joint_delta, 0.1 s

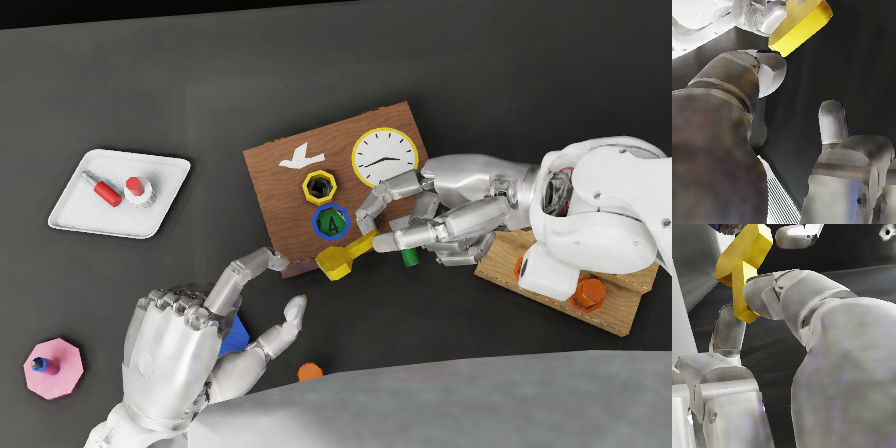R joints 80 -43 -19 84 -21 17 11, 373 -13 213, -45 89 -2, -59 -28 76, 8, tips -42 -90 190, -41 -102 190, -22 -77 97, -3 -81 92, 17 -86 82. L joints 1 -36 55 98 -119 -53 23, 335 67 228, 50 -84 -20, 73 29 61, 30, tips -44 82 195, -42 119 195, -17 81 98, 1 83 91, 21 85 83. Camera 196 38 899, 27 -3 -96, -10 -99 0

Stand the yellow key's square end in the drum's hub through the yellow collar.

R487503509519556480474492r500500500 L487515518500496511512502i500500500m500500500
